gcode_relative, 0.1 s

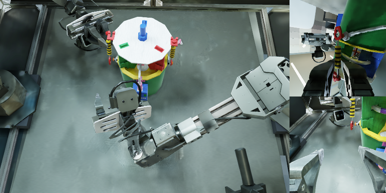R -35 112 156, 87 42 -26, 39 -90 -17, 63. L 119 129 177, -77 -64 -6, 63 -75 -21, 11. Camera -374 3 836, 44 2 -90, 3 -100 -1

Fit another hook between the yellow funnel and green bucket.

T1 G91 G1 X0.0 Y0.0 Z0.0 A0.0 B0.0 C0.0 S63.4
T2 G91 G1 X0.0 Y0.0 Z0.0 A0.0 B0.0 C0.0 S0.0
